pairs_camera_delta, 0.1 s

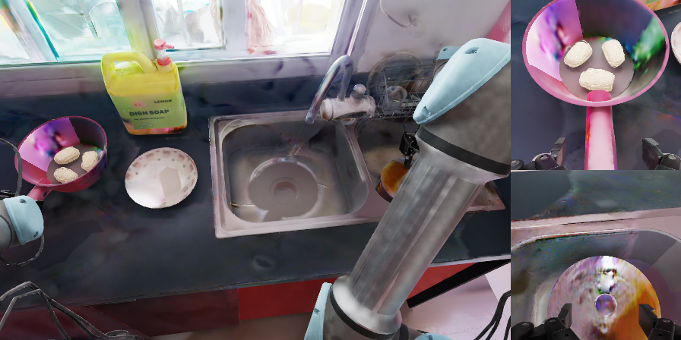R 474 -14 970, -2 85 53, -100 -1 -4, 75. L -534 71 780, 8 15 99, 96 24 -11, 81. Camera 954, 3 -54 -84

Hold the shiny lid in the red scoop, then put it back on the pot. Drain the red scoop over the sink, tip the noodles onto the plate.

R: position x=-1 y=+12 z=+5 grip=-13 | L: position x=+1 y=+0 z=+19 rotation rx=+0.0 ry=-0.2 rz=-0.3 grip=-7
